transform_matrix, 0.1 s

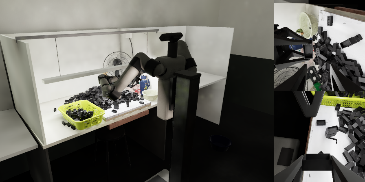R 464 -41 195, -8 72 -68, 99 12 1, 41. L 445 37 215, 12 -79 -60, -7 60 -80, 35. Camera -848 990 753, 72 -60 -34, -64 -77 0
right matrix: -0.086 0.993 -0.082 0.464 0.679 0.118 0.724 -0.041 0.729 0.007 -0.685 0.195; gripper: 0.041
left matrix: -0.990 -0.072 0.119 0.445 -0.139 0.599 -0.788 0.037 -0.014 -0.797 -0.604 0.215; gripper: 0.035

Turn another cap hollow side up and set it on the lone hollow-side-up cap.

right matrix: -0.086 0.992 -0.094 0.460 0.652 0.127 0.748 -0.032 0.753 0.003 -0.658 0.200; gripper: 0.036
left matrix: -0.990 -0.072 0.119 0.445 -0.139 0.599 -0.788 0.037 -0.015 -0.797 -0.604 0.216; gripper: 0.037
